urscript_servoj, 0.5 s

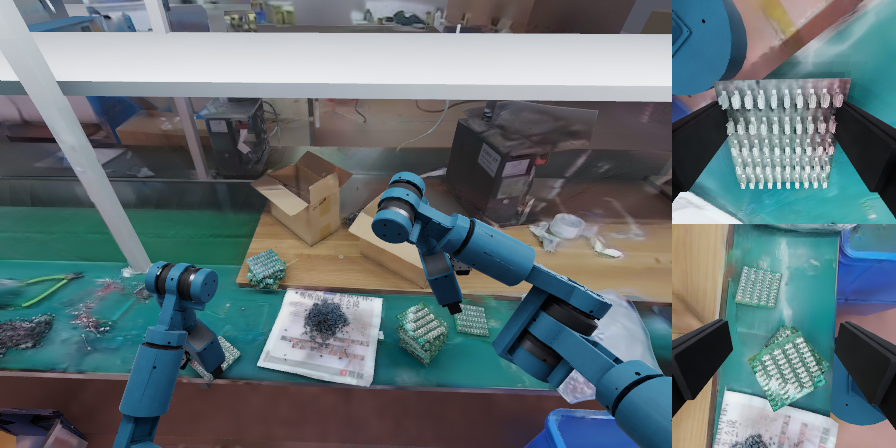R joints 160 -98 25 71 49 -132 -26, 485 -243 196, 0 -44 -90, -100 0 0, 72. L joints -104 -110 107 -104 17 123 -155, 424 298 23, 0 0 -100, 62 79 -1, 70. Torso joints 259. Base. Camera 61 0 746, 77 0 -64, -1 -100 0
servoj([2.8007, -1.7166, 0.4448, 1.2410, 0.8587, -2.3095, -0.4574]) # right
rq_move(0) # right
servoj([-1.8170, -1.9241, 1.8685, -1.8229, 0.2962, 2.1545, -2.6973]) # left
rq_move(9) # left
set_torso([0.259])
set_base([0.000, 0.000, 0.0000])

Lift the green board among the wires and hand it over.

servoj([-1.8434, -1.9327, 1.8719, -1.8512, 0.3027, 2.2097, -2.6960]) # left
rq_move(95) # left
